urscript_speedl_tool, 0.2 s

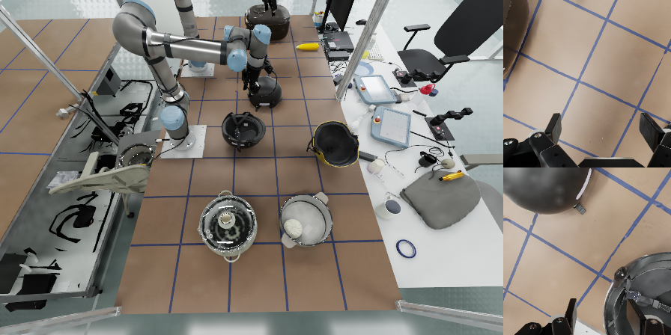R -29 745 896, -23 97 0, 51 12 -85, 58. L 115 649 1544, 15 99 6, 44 -1 -90, 87. Camera 993, -1 87 49, 100 1 0

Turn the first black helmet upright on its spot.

speedl(in_tool([-0.042, 0.012, 0.117, -0.32, -0.27, 0.61]), a=5) # right
rq_move(97) # right
speedl(in_tool([0.000, 0.000, 0.000, 0.00, 0.00, 0.00]), a=5) # left
rq_move(1) # left
